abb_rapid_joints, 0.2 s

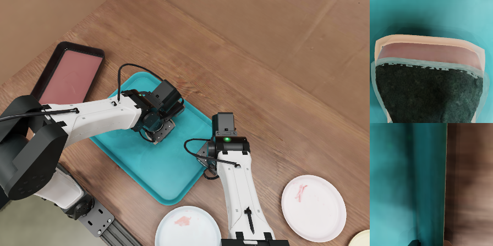R joints 39 129 96 -53 -7 40, 334 46 17, -2 14 -99, 0 -99 -14, 11. L joints -4 98 52 -33 -3 0, 317 235 28, 20 3 -98, -7 -100 -5, 29. Camera 167 7 761, 27 23 -93, 65 -76 0
T_ROB_R: MoveAbsJ [39.2,129.3,95.8,-52.6,-7.2,39.9], vmax, fine, tool0;
T_ROB_R: g_MoveTo 11.3;
T_ROB_L: MoveAbsJ [-4.2,97.9,51.9,-32.7,-3.0,0.3], vmax, fine, tool0;
T_ROB_L: g_MoveTo 28.5;

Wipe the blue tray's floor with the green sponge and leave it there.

T_ROB_R: g_MoveTo 0.0;
T_ROB_L: MoveAbsJ [-6.6,97.1,51.5,-34.0,-1.0,-0.6], vmax, fine, tool0;
T_ROB_L: g_MoveTo 15.1;
